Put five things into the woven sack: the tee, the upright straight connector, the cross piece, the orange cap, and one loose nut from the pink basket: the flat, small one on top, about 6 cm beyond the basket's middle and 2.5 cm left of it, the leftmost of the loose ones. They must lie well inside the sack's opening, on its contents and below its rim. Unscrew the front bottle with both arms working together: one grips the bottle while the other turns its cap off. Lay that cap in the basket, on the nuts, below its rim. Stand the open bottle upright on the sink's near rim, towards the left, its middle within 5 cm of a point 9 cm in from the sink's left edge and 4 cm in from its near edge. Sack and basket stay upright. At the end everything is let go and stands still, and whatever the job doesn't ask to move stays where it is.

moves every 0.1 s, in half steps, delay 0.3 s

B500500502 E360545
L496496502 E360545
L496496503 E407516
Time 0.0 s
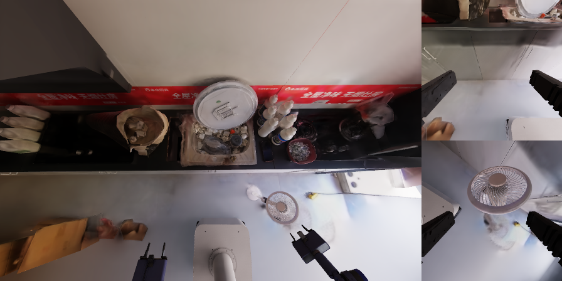C573 R634746177500593538580477556082e671738097 L422738163500553585600500500082e420722017 E500538

L496496502 E476501
L496496500
L498496501
B504502501
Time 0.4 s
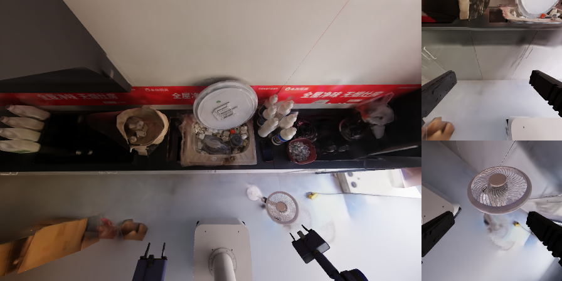C573 R634746177500593538580477556082e670738097 L422738163500553585600500500082e420722017 E472547

B508505503
B512507504
B515510505
B516510506
B517511506
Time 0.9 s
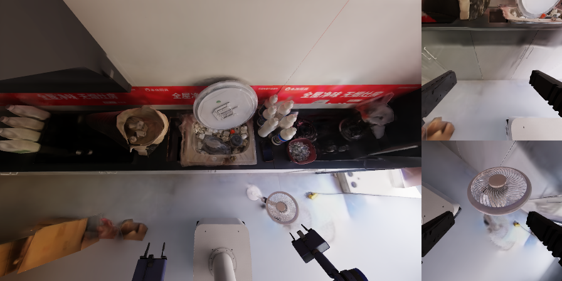C573 R634746178500593538580477556082e670738098 L422738164500553585600500500082e420722017 E472547

B517511505
B517511505
B517511506
B516511506
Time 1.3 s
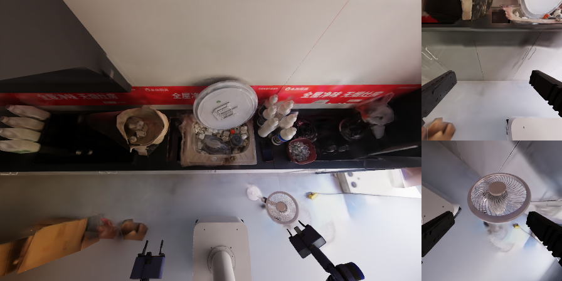C573 R630746183499592538579477557082e667738104 L418738167499553585600500501082e418722020 E472547

B516510506
B516510506
B516510505
B517511506
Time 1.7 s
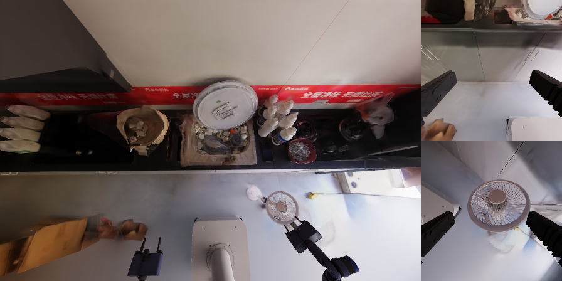C573 R626746189499593538578477558082e664738110 L415738170498553585600500502082e416722023 E472547

B517511506
B517511505
B517511505
B516511506
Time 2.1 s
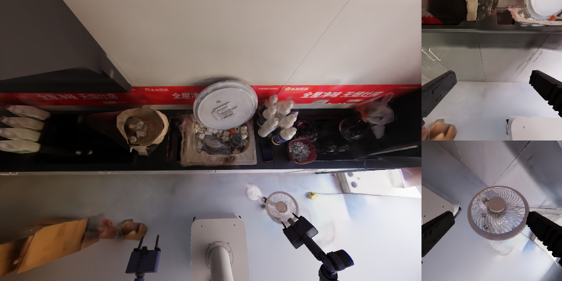C573 R623746193499592538578477559082e662738115 L412738173497553585600500503082e414722026 E472547

B516511506
B516510506
B516510506
B517510505
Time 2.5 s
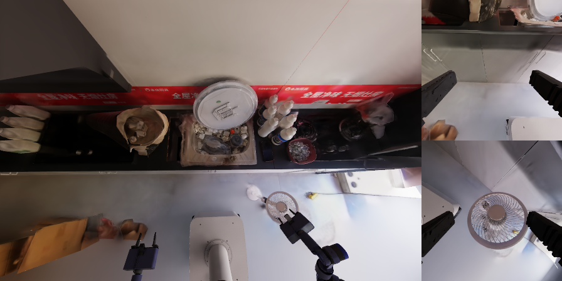C573 R619746199498593538577477559082e658738121 L407738176496553585600500504082e412722030 E472547

B517511505
B517511506
B517511506
B516511506
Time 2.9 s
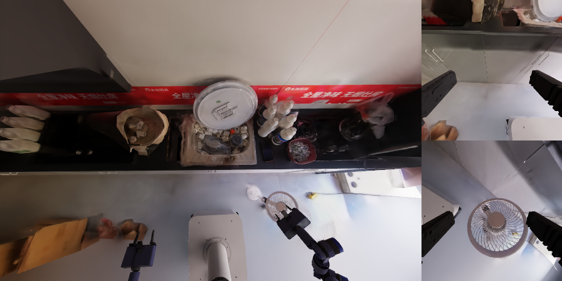C573 R615746205498593538576477560082e655738127 L404738179496553585600500505082e410722033 E472547

B516510506
B516510506
B516510505
B517511505
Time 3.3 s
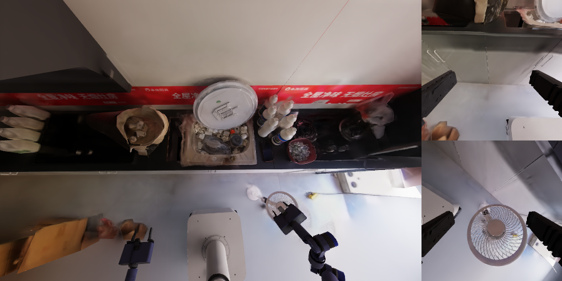C573 R611746210497593538576477561082e652738133 L400738182495553585600500507082e408722036 E472547

B517511505
B517511506
B517511506
B516511506
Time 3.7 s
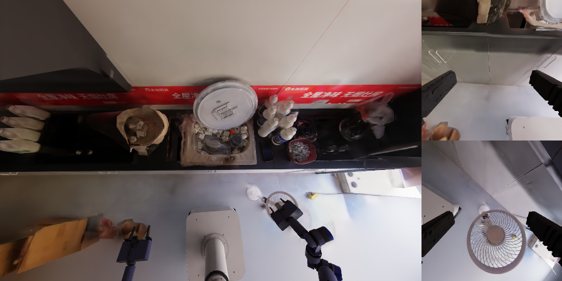C573 R607746215497592538575477562082e649738138 L396738185494553584600500508082e406722039 E472547

B516510506
B516510505
B517510505
B517511506
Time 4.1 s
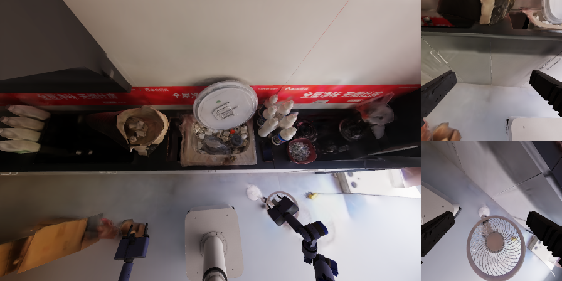C573 R602746220497593538574477563082e646738144 L392738188493553584600500509082e403722042 E472547

B517511506
B517511506
B516511506
B516510505
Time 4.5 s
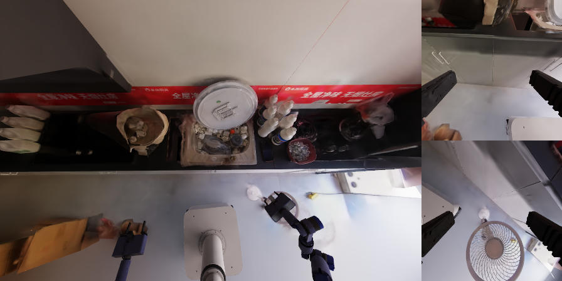C573 R599746225496592538574477563082e643738149 L389738191492553584600500510082e401722045 E472547

B516510505
B517510506
B517511506
B517511506
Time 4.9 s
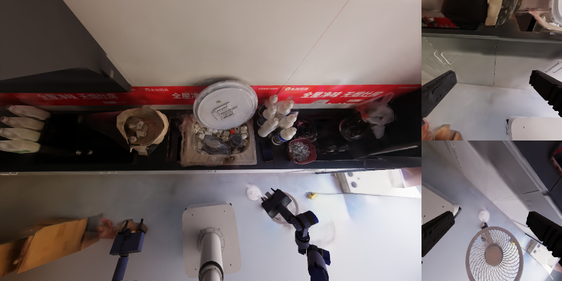C573 R594746230496592538573477564082e639738155 L385738194491553584599500511082e399722048 E472547

B517511506
B517511505
B516510505
B516510506
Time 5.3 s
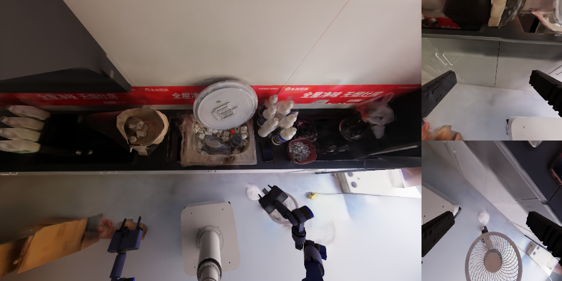C573 R590746236495593538572477565082e635738161 L381738197490553584599500512082e396722051 E472547

B516510506
B517511506
B517511506
B517511505
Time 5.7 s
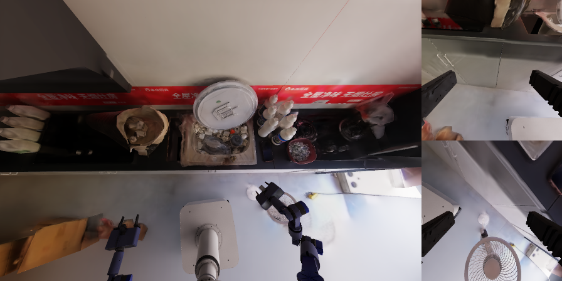C573 R586746240495593538572477566082e632738166 L377738199489553584599500513082e394722054 E472547

B517511505
B517510505
B516510506
B516510506
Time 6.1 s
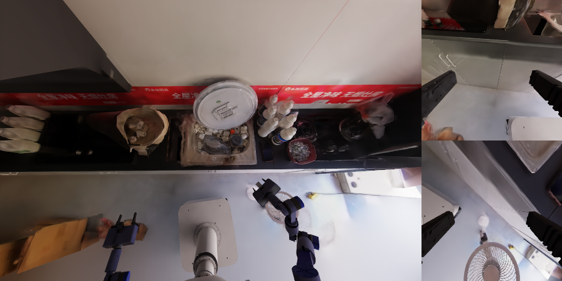C573 R581746246495593538571477567082e628738172 L373738202488553584599500514082e392722057 E472547

B516511506
B517511506
B517511506
B517511505
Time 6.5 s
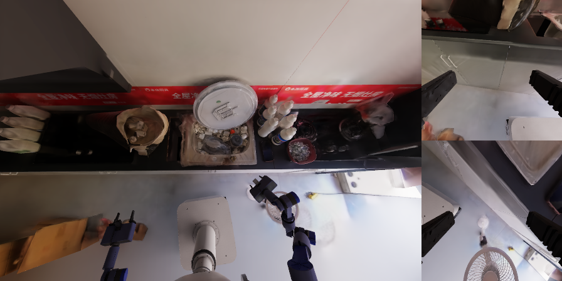C573 R577746250494593538570477567082e625738177 L369738205487553584599500515082e389722060 E472547

B517510506
B517510506
B517510506
B516510506
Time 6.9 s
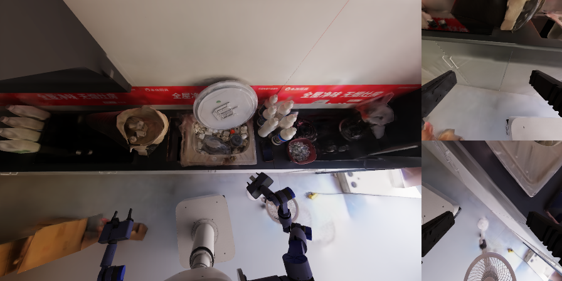C573 R572746255494593537570477568082e621738183 L365738208487553584599500516082e387722062 E472547

B516511505
B516511505
B517511505
B517511506
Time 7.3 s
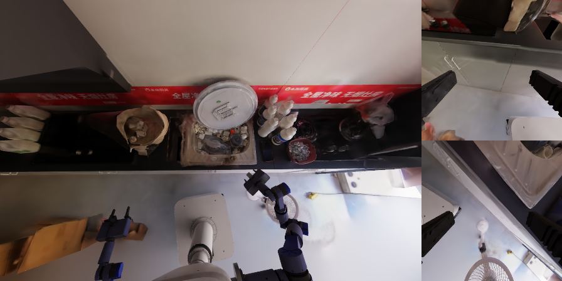C573 R568746260493592537569477569082e617738187 L361738210486553583599500517082e385722065 E472547

B517510506
B517510506
B517510506
B517510506
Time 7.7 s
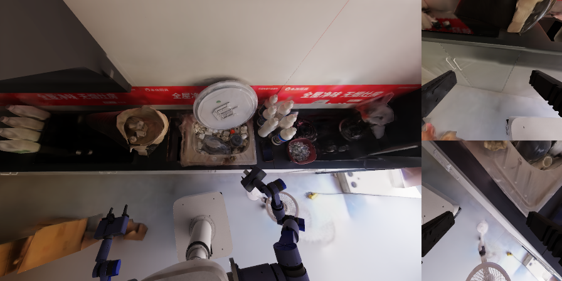C573 R563746265493593537568477570082e613738193 L357738213485553583598500518082e382722068 E472547

B517511506
B517511505
B517511505
B517511505
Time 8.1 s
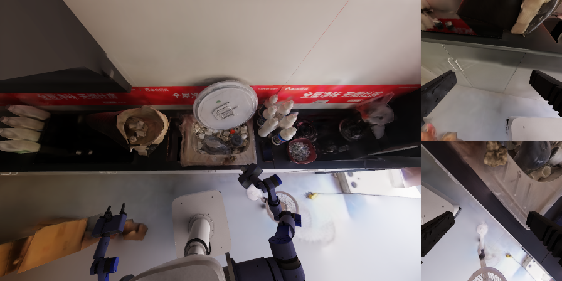C573 R558746270492592537567477570082e609738198 L353738215484553583598500519082e379722071 E472547

B516510506
B516510506
B516510506
B517510506
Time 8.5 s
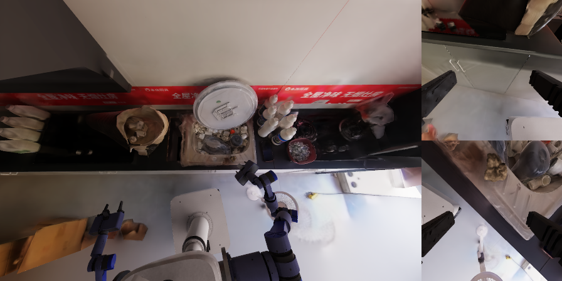C573 R553746274492593537567477571082e605738204 L349738218483553583598500520082e377722074 E472547

B517511506
B517511506
B517511505
B517511505
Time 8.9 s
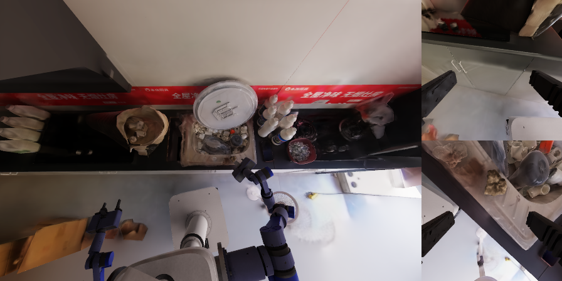C573 R549746278492593537566477572082e602738208 L345738220482553583598500521082e375722076 E472547

B517510505
B517510506
B517510506
B516510506
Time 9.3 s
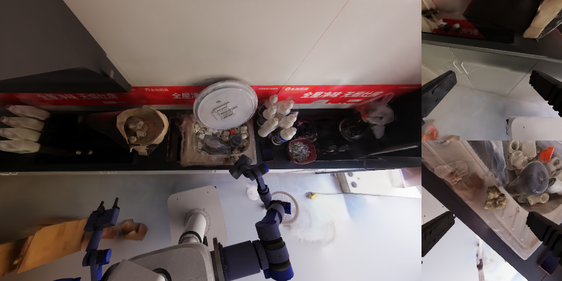C573 R544746283491593537565477572082e598738213 L341738222481553583598500522082e372722079 E472547

B516511506
B516511506
B517511505
B513508504
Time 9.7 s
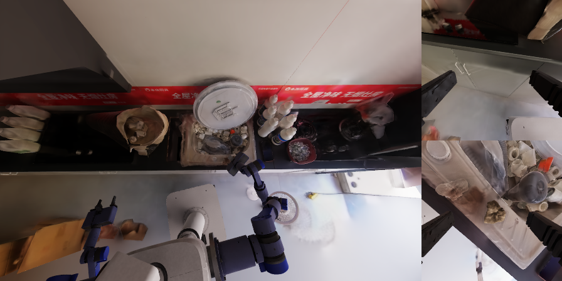C573 R539746288491593537564477573082e593738219 L336738225480553582597500523082e369722082 E472547

B509505502
B505503501
hold
hold
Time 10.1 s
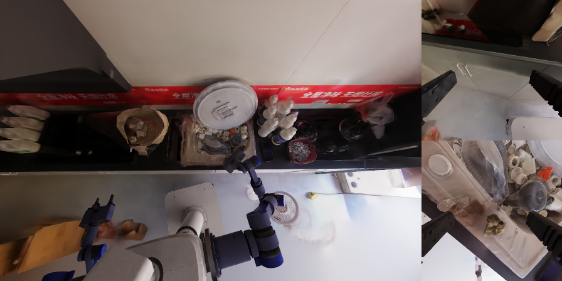C573 R535746292491592537564477574082e589738223 L332738227480553582597500524082e366722084 E472547

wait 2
R489500507498494500500
R478500513494488501500
R457498526491476504500
R441496536487466505500e492472570
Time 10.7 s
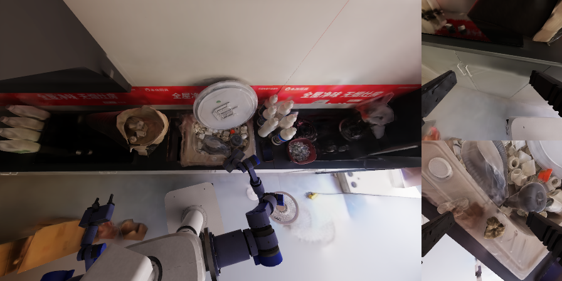C573 R534746292491593537564477574082e589738224 L332738227479553582597500524082e366722085 E472547

R426494544483458506494e484462588
R418494552483450506494
R414494553481450508495
R410492554479452509500
